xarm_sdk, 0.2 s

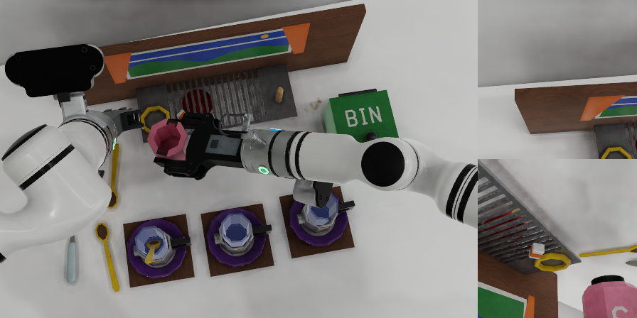R 449 100 137, 38 76 -53, -90 44 -1, 52. L 495 171 157, 49 -6 -87, -4 -100 4, 13. Camera 174 51 929, 29 -5 -96, -16 -99 0
right.set_servo_cartesian([449.0, 100.1, 137.5, -179.1, 57.9, -115.6])
right.set_gripper_position(712)
left.set_servo_cartesian([495.1, 170.7, 157.3, 177.3, -29.4, -1.1])
left.set_gripper_position(183)

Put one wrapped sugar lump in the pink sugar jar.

right.set_servo_cartesian([449.1, 100.1, 137.5, -179.3, 57.9, -115.8])
right.set_gripper_position(145)
left.set_servo_cartesian([477.4, 144.7, 188.4, 176.7, -29.8, -2.8])
left.set_gripper_position(104)
